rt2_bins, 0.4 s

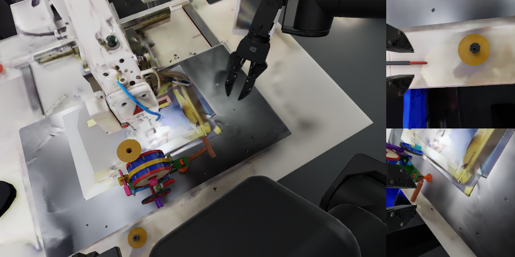R 370 -257 231, -30 43 -85, -81 -59 -2, 27. L 154 317 37, 0 0 -100, -100 5 0, 37. Camera 137 14 757, 35 -19 -92, -47 -88 0

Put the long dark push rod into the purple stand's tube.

0 128 128 128 128 128 128 189 128 128 122 128 128 129 199
